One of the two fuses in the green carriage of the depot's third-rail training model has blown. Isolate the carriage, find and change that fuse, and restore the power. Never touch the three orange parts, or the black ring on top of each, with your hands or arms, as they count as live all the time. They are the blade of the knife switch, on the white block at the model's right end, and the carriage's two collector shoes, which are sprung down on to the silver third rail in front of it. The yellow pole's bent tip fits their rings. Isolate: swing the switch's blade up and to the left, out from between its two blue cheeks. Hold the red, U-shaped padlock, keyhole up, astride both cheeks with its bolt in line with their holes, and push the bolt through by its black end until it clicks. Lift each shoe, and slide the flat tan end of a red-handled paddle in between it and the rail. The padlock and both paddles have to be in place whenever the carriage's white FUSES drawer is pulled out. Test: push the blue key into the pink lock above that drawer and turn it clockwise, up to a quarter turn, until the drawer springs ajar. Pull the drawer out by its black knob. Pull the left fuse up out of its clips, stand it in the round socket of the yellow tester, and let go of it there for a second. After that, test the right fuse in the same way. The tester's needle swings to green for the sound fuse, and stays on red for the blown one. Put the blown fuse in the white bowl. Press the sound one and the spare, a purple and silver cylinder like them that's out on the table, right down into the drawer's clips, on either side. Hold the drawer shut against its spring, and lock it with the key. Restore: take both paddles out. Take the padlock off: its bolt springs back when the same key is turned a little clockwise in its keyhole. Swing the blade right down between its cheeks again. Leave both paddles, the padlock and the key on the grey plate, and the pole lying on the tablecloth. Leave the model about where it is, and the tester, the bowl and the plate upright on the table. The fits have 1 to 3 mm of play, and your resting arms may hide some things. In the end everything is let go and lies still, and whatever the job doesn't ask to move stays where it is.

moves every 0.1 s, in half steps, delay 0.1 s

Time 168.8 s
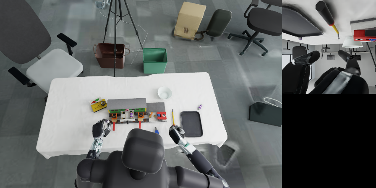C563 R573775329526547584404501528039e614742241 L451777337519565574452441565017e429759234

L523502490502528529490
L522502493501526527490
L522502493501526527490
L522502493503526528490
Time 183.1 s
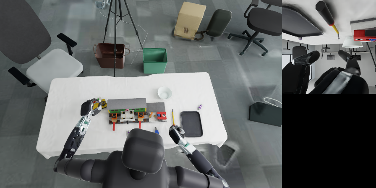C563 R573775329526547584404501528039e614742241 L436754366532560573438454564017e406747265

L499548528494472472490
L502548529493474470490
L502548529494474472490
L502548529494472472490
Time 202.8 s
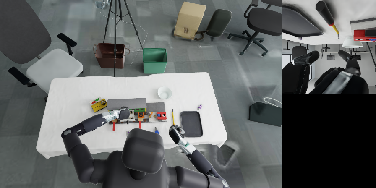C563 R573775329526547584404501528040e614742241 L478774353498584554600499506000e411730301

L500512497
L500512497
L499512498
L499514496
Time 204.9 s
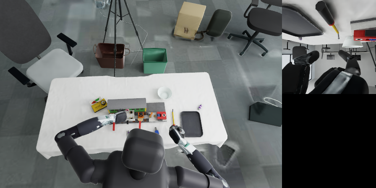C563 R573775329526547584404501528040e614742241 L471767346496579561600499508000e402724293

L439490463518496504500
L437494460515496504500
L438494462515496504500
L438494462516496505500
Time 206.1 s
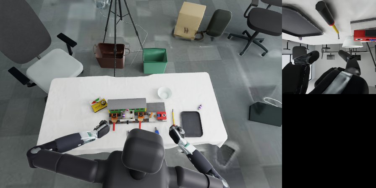C563 R573775329526547584404501528040e614742241 L446763330490560579599499513000e389701271

L488498491
L491498492503500500500
L490498493
L491500492503500500500
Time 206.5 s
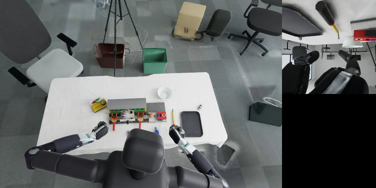C563 R573775329526547584404501528040e614742241 L444763329489559580599500514000e389698270

L491498492
L495500494
L498500497
hold
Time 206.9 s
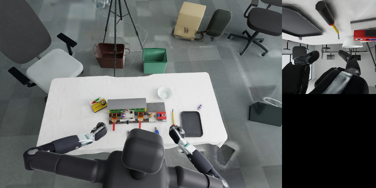C563 R573775329526547584404501528040e614743241 L443763328488558581599500515000e389696269

hold
R470498503496494501500
R441498505491488502500
R429494509491486504500
R429494509491486504500
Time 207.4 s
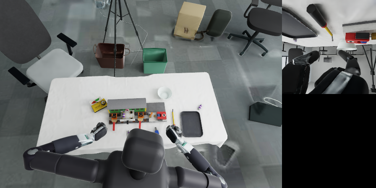C563 R564775330520552583403502522040e612747246 L443763328488558581599500514000e389696269

R426494506491486504500
R431496505491486504500
R430498503491488504500
R430500503491488504500
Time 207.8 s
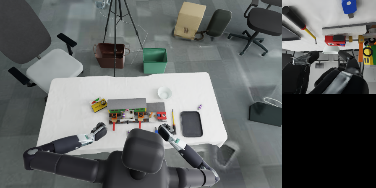C563 R551775330512558581401501514040e607754253 L443763328488558581599500514000e389696269

R430502500492488503500
R432504499492490503500
R428504497492488503500
R429504496491488502500
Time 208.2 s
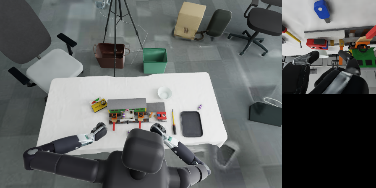C563 R537776330504563577400500506040e600762261 L443763328488558581599500514000e389696269

R430508493493490500500
R430510490494490502500e461518537
R433510491494490502500e462514536
R434510490494492499500
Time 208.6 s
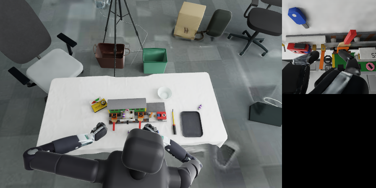C563 R522777328498568574400499498040e591767268 L443763328488558581599500514000e389696269

R431512485494494499500
R432514486493494500500
R434516485494498499500
R435518484494500499500
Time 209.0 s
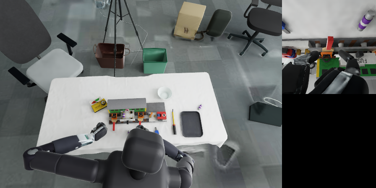C563 R507781325496571570400500495040e580772273 L443763328488558581599500514000e389696269

R438518484
R463510491
R470510490497502500500
R471512492
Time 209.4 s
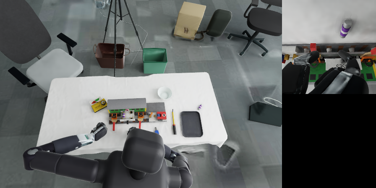C563 R498784323497573569400500495041e571774274 L443763328488558581599500514000e389696269

R470512490497502500500
R477510493498504497500e465514484
R481508494e467514480
R485508494
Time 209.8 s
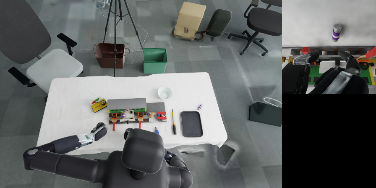C563 R493785322499573568400501497041e566776274 L443763328488558581599500514000e389696269

R486506495
R486506495498502501500
R489506496e480508483
R489506496e477508480
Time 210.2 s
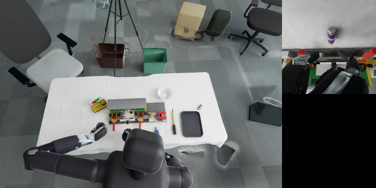C563 R491786321499574568400501498041e563777272 L443763328488558581599500514000e389696269

R489506496497502500500
R496502498
hold
hold
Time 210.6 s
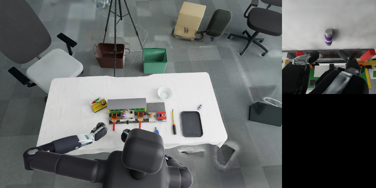C563 R489787320500574567400501499041e560778270 L443763328488558581599500514000e389696269

hold
R501520504
R499540508
R502540506
R502530503
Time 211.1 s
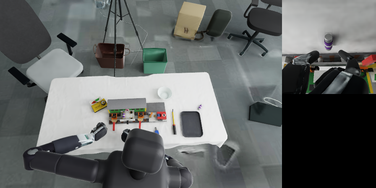C563 R489793321500574567400501499041e561778269 L443763328488558581599500514000e389696269

R501526502e494506482
R500526500e491506479
R498516497498500501460
R500506500500500500460
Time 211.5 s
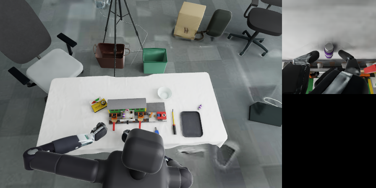C563 R489797321500574567400501499017e561779267 L443763328488558581599500514000e389696269

R500502500500500500485
R500500500500500500489
R500500500500500500489
R500500500500500500489
R500478500
R500456500
R497442500
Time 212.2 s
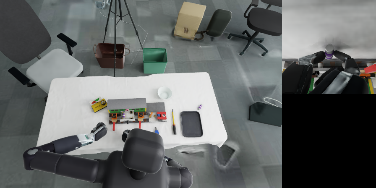C563 R490793321501575567400502499017e560779267 L443763328488558581599500514000e389696269

R498442501
R498464501
R498486501e490502493
R500498500e491502492
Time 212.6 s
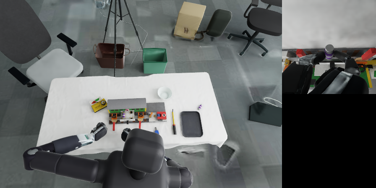C563 R490786322500574567400502499017e558779267 L443763328488558581599500514000e389696269

hold
hold
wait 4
R528496501503498498490
R558492501505498496490
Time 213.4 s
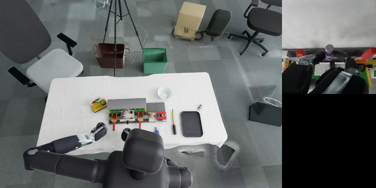C563 R491786321500574567400501498017e558779266 L443763328488558581599500514000e389696269

R574494502505498494490
R548498501
R548498504502500496490
R562494506504500495490
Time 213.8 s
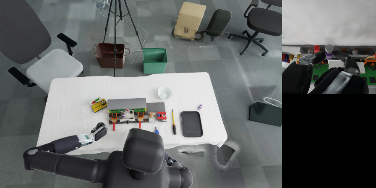C563 R502784322501572570400505497017e568778264 L443763328488558581599500514000e389696269

R574494509505500494490e577476502
R548498504e560478510
R548494511505500494490
R559492515505500494490
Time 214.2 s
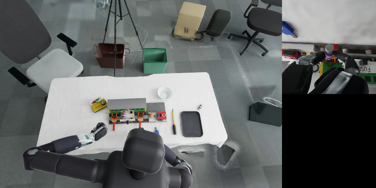C563 R514783323503570572400508497017e580775265 L443763328488558581599500514000e389696269

R570492520507504492490
R547496512504502495490e552470509
R546494518504504495490e549466515
R559490531505506494490
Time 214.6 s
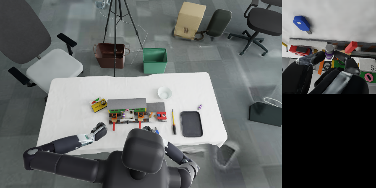C563 R525782326507567574401511498017e589769265 L443763328488558581599500514000e389696269

R565490536505506494490
R543494523504504495490
R539496531504508495490e528470517
R544494545504510495490e527468525
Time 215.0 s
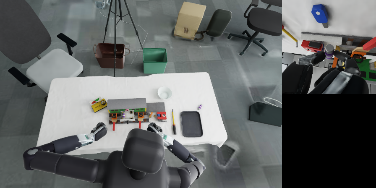C563 R535780332511565575401515502017e596764266 L443763328488558581599500514000e389696269

R554490555504512492490
R535492536504508495490
R527494539502510496490
R529494555502514496490
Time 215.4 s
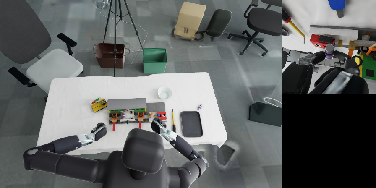C563 R543778341519562576402518509017e599760270 L443763328488558581599500514000e389696269

R534492567504516495490e500480543
R523494543502510496490e505476534
R522492546500510497490
R525494559499514498490
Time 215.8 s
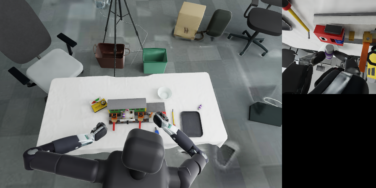C563 R549777352528561574404520519017e598757278 L443763328488558581599500514000e389696269

R528492569500516497490
R517494545499510498490
R515494546498510501490e491482534
R519496561495512504490e485476544
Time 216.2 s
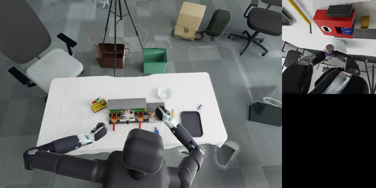C563 R553776362534561571406521526017e595756284 L443763328488558581599500514000e389696269

R522492571494514502490
R513494548496510501490
R509496548495508504490
R510500563490510507490
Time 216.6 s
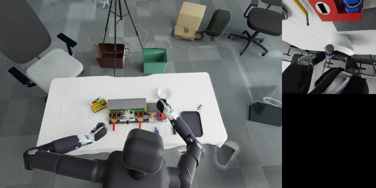C563 R556775375538565566408521533017e590751293 L443763328488558581599500514000e389696269

R510494573489512508490
R505494549492508506490e476466541
R505498549492510506490e473462541
R511504564489512508490
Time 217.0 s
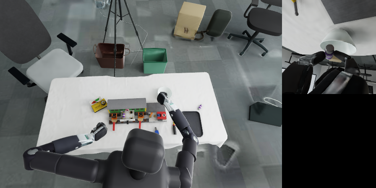C563 R558775387539572558409518538017e583746302 L443763328488558581599500514000e389696269

R508502570488512511490
R506520548492508506490
R504536525
R504534509
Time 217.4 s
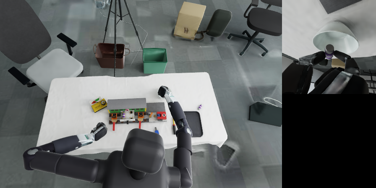C563 R559780397537577551411515542017e573739310 L443763328488558581599500514000e389696269

R505528506
R505526504
R504524502
R504520502
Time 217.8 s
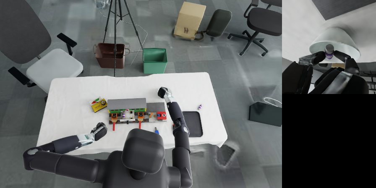C563 R559785398537577551411516542017e570739311 L443763328488558581599500514000e389696269

R504516502
R503514500
R503512500
R503512500
